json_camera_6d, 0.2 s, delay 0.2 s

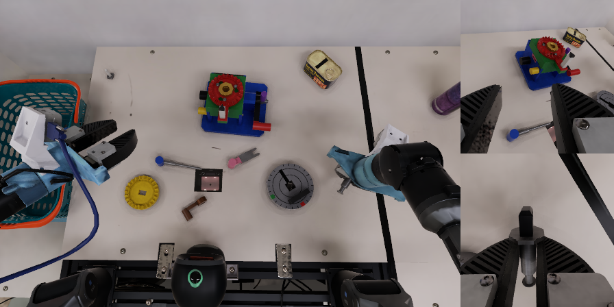R 278 55 628, 9 16 98, 81 56 -16, 16. L -206 -40 507, 58 -51 63, 81 36 -46, 48. Camera 685, -1 -29 -96
{"right": {"position": [0.278, 0.055, 0.628], "rotation": [0.575, -0.814, 0.084, 0.814, 0.558, -0.163], "gripper": 0.016}, "left": {"position": [-0.206, -0.040, 0.507], "rotation": [-0.009, -0.780, -0.626, 0.812, 0.360, -0.460], "gripper": 0.048}}

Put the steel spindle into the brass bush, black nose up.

{"right": {"position": [0.248, 0.033, 0.561], "rotation": [0.436, -0.900, 0.019, 0.895, 0.431, -0.116], "gripper": 0.000}, "left": {"position": [-0.185, -0.021, 0.476], "rotation": [-0.122, -0.847, -0.518, 0.786, 0.236, -0.571], "gripper": 0.046}}
